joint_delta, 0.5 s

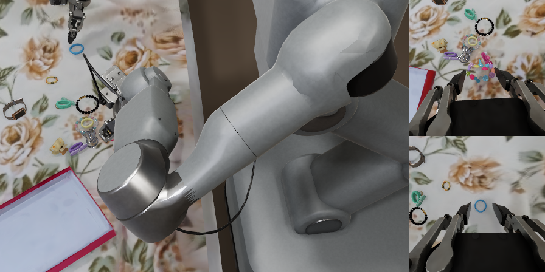R joints -9 21 -56 84 99 -33 17, 504 -432 64, 35 0 -94, 0 -100 0, 52. L joints -3 -70 83 -98 -98 24 -41, 387 -98 50, 30 -33 -90, -74 -67 0, 64. Camera 251 707 1146, -6 -57 -82, -99 10 0

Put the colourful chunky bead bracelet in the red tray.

R511507484521499502513493 L490529497487497501507494
